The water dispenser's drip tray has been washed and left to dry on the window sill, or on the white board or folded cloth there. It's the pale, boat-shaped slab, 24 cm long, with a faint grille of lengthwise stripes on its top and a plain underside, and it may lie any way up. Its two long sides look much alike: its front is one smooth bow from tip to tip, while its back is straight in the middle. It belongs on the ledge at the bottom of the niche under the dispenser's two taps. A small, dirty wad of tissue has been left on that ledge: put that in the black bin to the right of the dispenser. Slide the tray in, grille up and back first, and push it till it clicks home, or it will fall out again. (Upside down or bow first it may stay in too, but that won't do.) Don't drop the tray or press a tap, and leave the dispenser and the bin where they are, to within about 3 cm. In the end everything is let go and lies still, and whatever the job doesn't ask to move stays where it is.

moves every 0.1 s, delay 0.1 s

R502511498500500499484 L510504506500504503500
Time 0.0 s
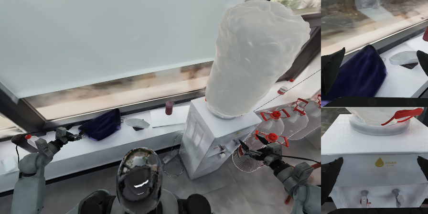C550 R606661340472526592595499530092e589674195 L374699379537526589592501462093e360712228

R505523496500499498484 L520508513500508507500
R505531494500499499487 L527512517500510509500e485476516
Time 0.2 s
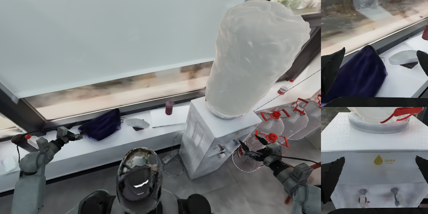C550 R607665339472527592595497530080e588675194 L378700382540527587590505457093e358709231

R506533494500499499500 L527513518500510509500e485473518
R505534494 L527514518499511509500
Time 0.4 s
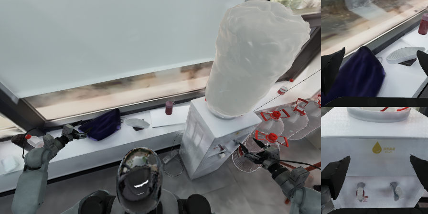C550 R608670338471527592595496531076e587677193 L382702384544529585587510452093e356706234

R505534495500499499500 L527513518500511510500
R505534495e499520498 L526514518500511510500
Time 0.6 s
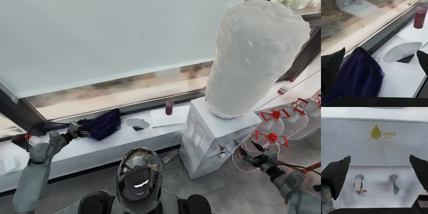C550 R609677337471527592595495531076e586679192 L388704388548532581582516445093e353702239

R505534496500499499500e500521498 L528514518499511509500
R505532497 L527513518498511510500
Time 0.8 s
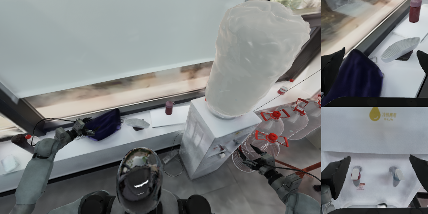C550 R611686336471527592595493532076e586683192 L396707393553537576574523437093e350698247

R505534497 L527513518498511510500
R506534496500499500500 L527513518499511510500
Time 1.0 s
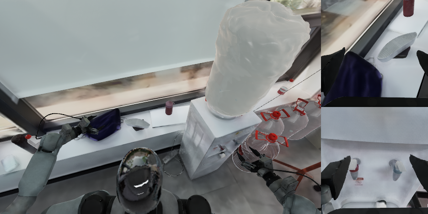C550 R612691335471527592594493532076e585685191 L400709396556541572568527432093e348695253

R506534496 L526514518498511510500
R507534497 L526514518497511510500
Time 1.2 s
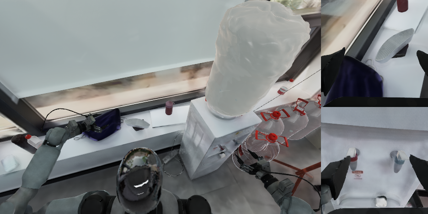C550 R613698335470527591594492533076e585687191 L406712399558546567560531427093e347692261

R506534498 L526513518498511511500
R507534498500499501500 L526514518497510511500
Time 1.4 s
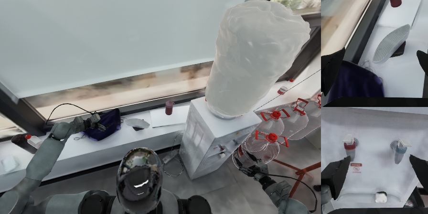C550 R614705334470527591594492534076e585688191 L412714403560551562551534421093e346689270

R508534499 L527513518497510511500
R507535500 L526514518496510511500
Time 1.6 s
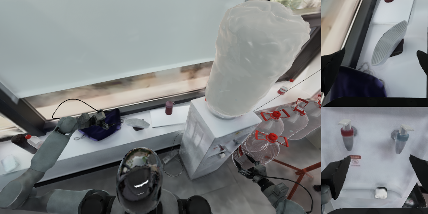C550 R615712334469527591594492534076e586690192 L418717407560557556542537417093e347685279

R507535500 L525514518496510511500
R507534500 L525514519495510511500
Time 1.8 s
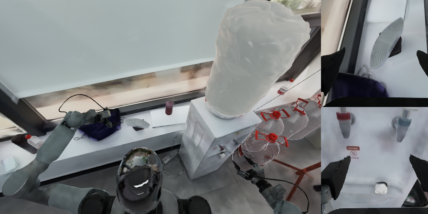C550 R616719334469527591594492535076e587692192 L424719410559564550532538413093e349682288

R507534500500500502500 L525514519494510512500
R507535501 L525514519494509513500
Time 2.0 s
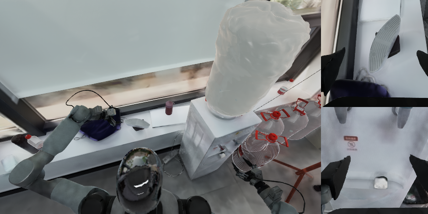C550 R618726334468527591594493535076e588693193 L430722414557570542522537410093e352678299

R507536501499500502500 L524513519494509512500
R507534502 L524512519493509513500
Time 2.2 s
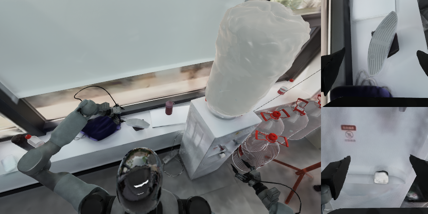C550 R619733334468527591593494535076e589695194 L436725417553577535512534407093e357673309

R508534502499500502500 L523513520492508514500
R507535502 L523512519491507514500
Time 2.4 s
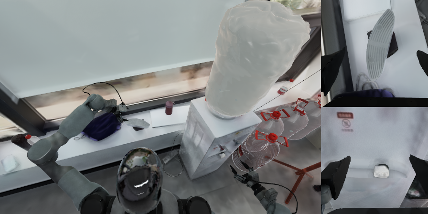C550 R620739334467527591594495535076e591697196 L442728420547584527502529404093e365669320

R507536502500500502500 L521512519491506515500
R506532502 L518510518492505514500
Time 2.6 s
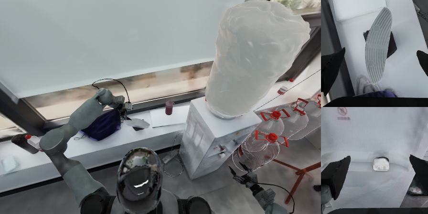C550 R621746335467526591593496535076e593699198 L447731423539590518493522403093e375665330

R506527501499501502500 L514508515492504511500
R505522502 L509508512493502509500
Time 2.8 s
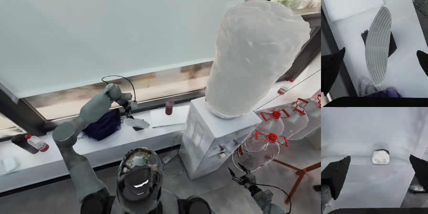C550 R622753335467526591594498535076e595701200 L452733426531595511487515402093e386662338

R503513501 L503505508497500505500e527489512
R503510501 L503504506498501504500e524489508
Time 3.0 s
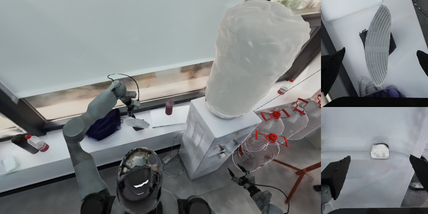C550 R623756335467526591594499535076e596703201 L454734428526596506485510402093e394661342

R503511501500500501500 L501503507497501506500
R502512501 L507503505496502505500
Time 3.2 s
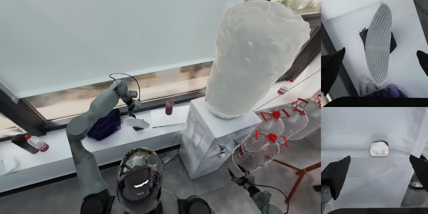C550 R623758335467526591594499535076e596703202 L454735429523597504483508402093e398659344

R502509501 L503503505497501504500
R502507501 L501504505498500503500
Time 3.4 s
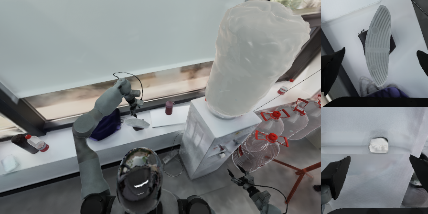C550 R624760335467526591594500535076e597704202 L456735430520598501482505402093e404659346

R501507501 L502503504498501503500e521494505
R501507500 L502504503498501503500e522494505
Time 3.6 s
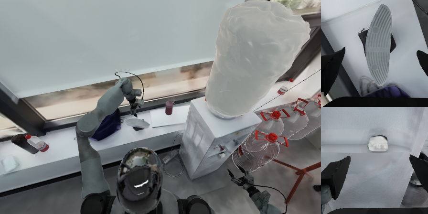C550 R624762335467526591594500535076e597705203 L457736430518598500481503402093e408659348

R501507500 L501501505499501504500
R501506500 L501500504
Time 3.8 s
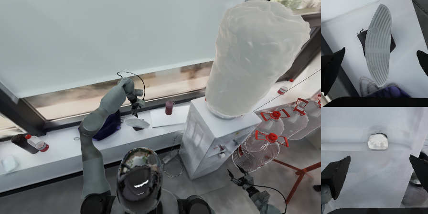C550 R624763335467526591594500535076e598705203 L458737431515599498480501402093e412658349

R500503501 L500502502
L498502500
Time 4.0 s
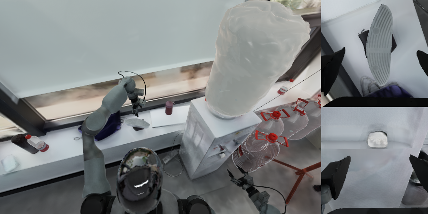C550 R625764335467526591594500534076e598706204 L458736432514599498480501402093e414658349

L498501500
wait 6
R498502504 L493509500
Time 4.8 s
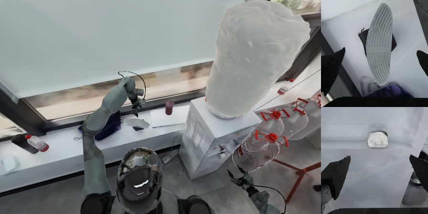C550 R624764336467526591594500535076e598706204 L458737432514599498480501402093e414658349

R497503509 L486518501499499500500
R494503513 L481525501
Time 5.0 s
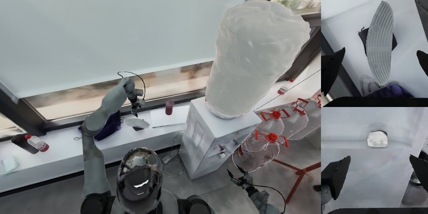C550 R624765337467526591594499535076e598706204 L456739432514599498480501402093e413659349

R493503515 L481525502
R492503515500499501500 L480524502e493504499
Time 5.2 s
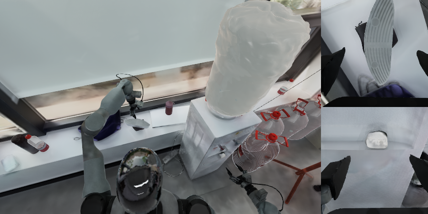C550 R624765339467526591594499534076e600707206 L452744432514599497480500402093e411661350

R492503516 L481524501500499500500e495504500
R493503516 L479524501
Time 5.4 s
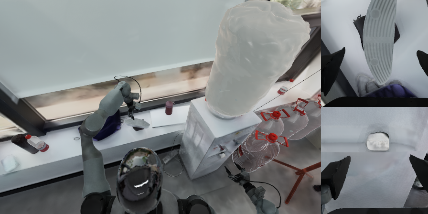C550 R622766342466526591594500535076e601707207 L448749433514599497481500402093e409663350

R493504516 L481524501
R493504516 L482526501
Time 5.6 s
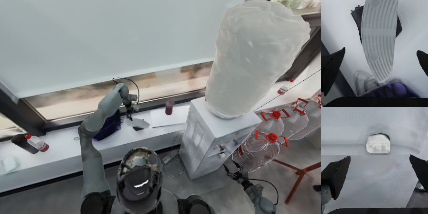C550 R621767346466526591594500535076e602708209 L443754433514599497481500402093e408664350

R492504516 L482525502500499500500
R492503515 L486525501
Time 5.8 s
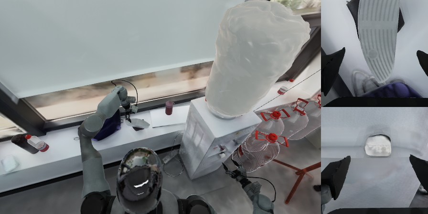C550 R620768350466526591594500535076e604709211 L439760433514599497482500402093e406668350

R493503514 L491524501
R495502509 L497515500e505503502
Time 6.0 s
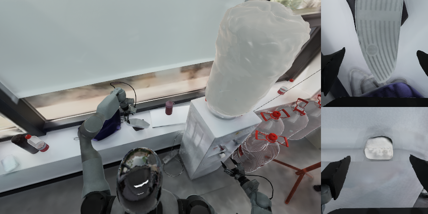C550 R619769352466526591594500535076e605710212 L437764433514599497482500402093e405669350

R495502508 L499513500e506501502
R496502509 L501512502
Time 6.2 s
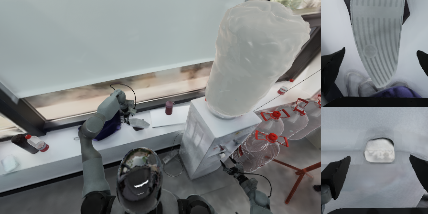C550 R618769354466526591594500535076e605710213 L436768433514599497482499402093e406670350

R495502510 L503513501
R497501506 L503509500
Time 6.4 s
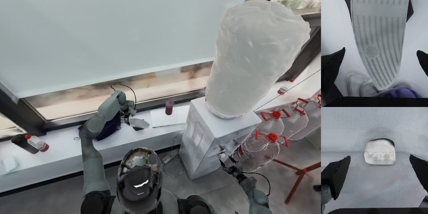C550 R617770356466526591594500535076e606710215 L436771433514599497482500402093e406671351

R497501504 L503506500
R498501504 L504506501
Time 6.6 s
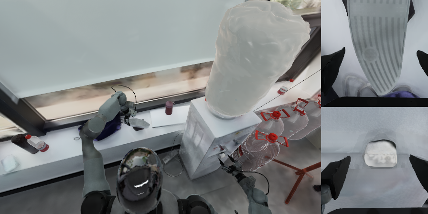C550 R617770357466526590594500535076e607711215 L436772433514599497482500402093e407672351

R497501505 L504507499
R497501505 L504507499
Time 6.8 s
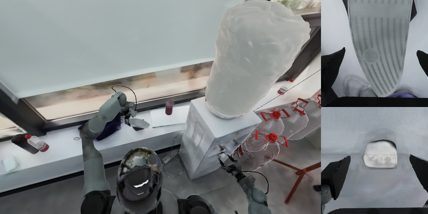C550 R617770357466526590594500535076e607711216 L437773433514599497482500402093e407672351

R497501504 L503506500
R498501504 L503507500
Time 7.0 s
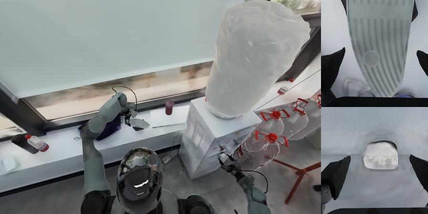C550 R616770358466526590594500535076e607711216 L437775433514599497482500402093e407673351

R498500504 L503506500
R499500502500500500460 L503503501500499500460
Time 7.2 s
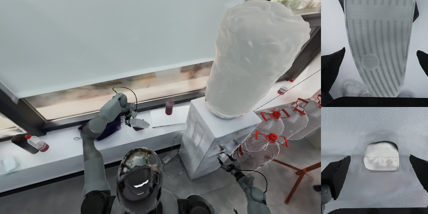C550 R616771359466526590594500535076e608711217 L437776433514599497482500402093e407674352

R499500501500500500460 L502500501500499500460e505498501
R499500500500500500460 L502499500500500500460
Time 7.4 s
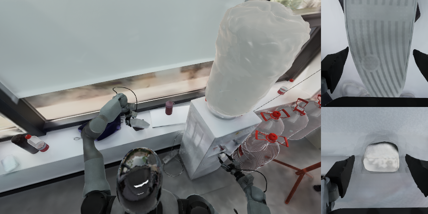C550 R616771359466526590594500535056e608711217 L438777433514599497483499402075e408674352

R499500500500500500460 L500498501500500500460
R500500500500500500462 L502498502500500500460
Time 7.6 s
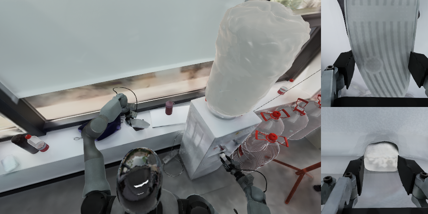C550 R616771359466526590594500535039e608711217 L437777433514599497483499402061e408674352

R500500500500500500462 L502499501500500500460
R499500500500500500462 L502500500500500500460
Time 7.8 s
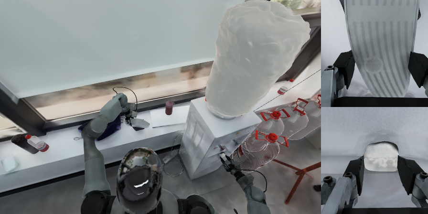C550 R616771359466526590594500535039e608711217 L438776433514599497483499401061e408674352

R500500500
R500500500
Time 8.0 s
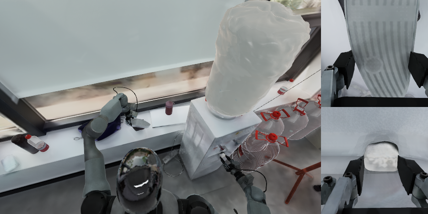C550 R616771359466526590594500535039e608711217 L438777433514599497483499402061e409674352

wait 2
R504497489 L497487501
R509494478 L494475501
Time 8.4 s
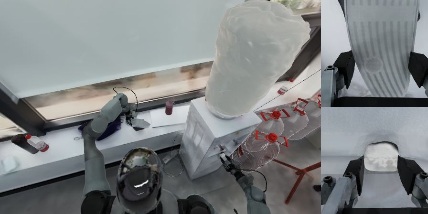C550 R616771359466526590593500536039e607711216 L438776433514599497483499402061e409673352

R518494473 L493466501
R524495474501500499490 L494466500500501499490
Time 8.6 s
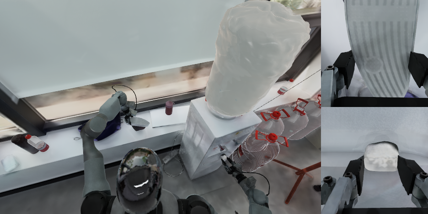C550 R617769354465526590593500536039e606710214 L436770433514599497483499401061e408670351

R531502481502500497490 L501469492501505499490
R536507488502500496490 L507471486502508499490
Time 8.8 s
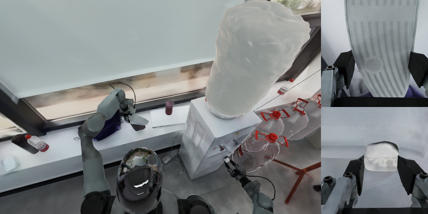C550 R622769349465525590593499537039e605710213 L436763433514599497481500402061e406666350

R536512498502499496490 L517483477503512499490
R536513503502499496490 L523495472503514499490
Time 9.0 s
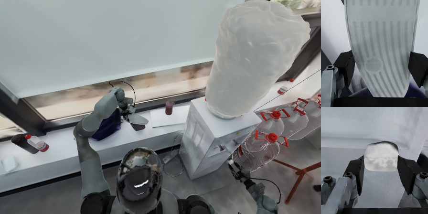C550 R629771347465525590593496538039e606711215 L437757430515599499476502403061e403661347

R536516506501500496490 L526504467501515500490e494478488
R536517506500500495490 L526505469502515500490e497481490
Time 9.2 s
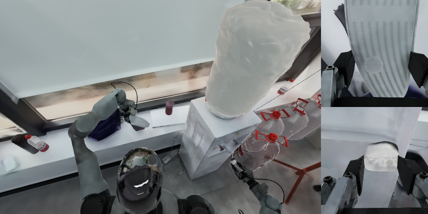C550 R637774348464525590592492539039e610713221 L443757424515599499464505407061e401655344

R533517508500500495490 L524506470502515499490
R533518510500501496490 L524507469502515499490
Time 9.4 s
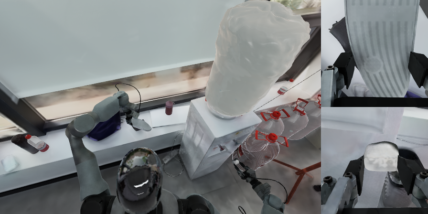C550 R642777349465526590591489539039e612715226 L447757420515599500456507410061e400653342

R531520512498502496490 L524506470503515499490
R530520514497502496490 L526505470503515499490
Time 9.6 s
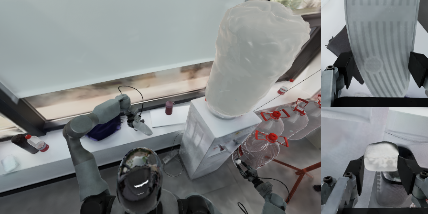C550 R648781352466527590591487539039e614717231 L452759414516599501448509415061e399651341

R527520516497502496490e503518528 L525505470502515499490
R525521517496503496490e501519526 L526505469502516499490
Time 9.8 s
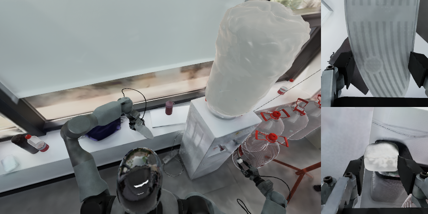C550 R653785355467531589591485538039e615720237 L457760409517599501439511422061e398649339

R521521521496505497490 L525505471503516499490
R519522522494505496490 L525505471503516499490
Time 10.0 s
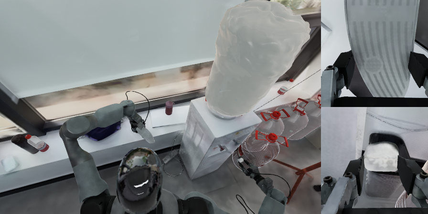C550 R658790358470534589592484537039e615723243 L462761403517598502431513429061e398648338

R514522524493505496490 L525505470503516499490
R512520526493506497490 L525505470503517499490
